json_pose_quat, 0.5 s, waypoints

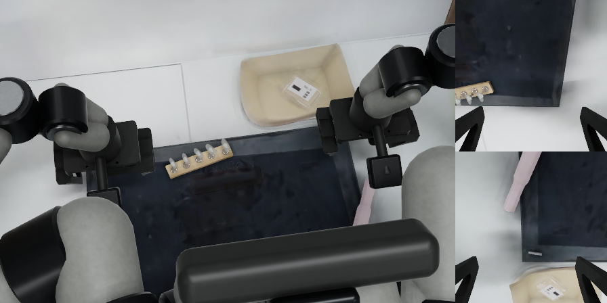R 300 -191 126, -2 -2 -100, 1 100 -2, 89. L 307 183 128, 0 -1 -100, 0 100 -1, 89. Camera -130 74 1060, 43 -6 -90, -15 -99 0
{"right": {"position": [0.300, -0.191, 0.126], "rotation": [0.008, -0.005, -1.000, 0.010], "gripper": 0.089}, "left": {"position": [0.307, 0.183, 0.128], "rotation": [0.002, -0.001, 1.000, -0.005], "gripper": 0.089}}

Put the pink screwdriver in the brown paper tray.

{"right": {"position": [0.260, -0.198, 0.089], "rotation": [0.006, -0.139, -0.990, 0.005], "gripper": 0.057}}
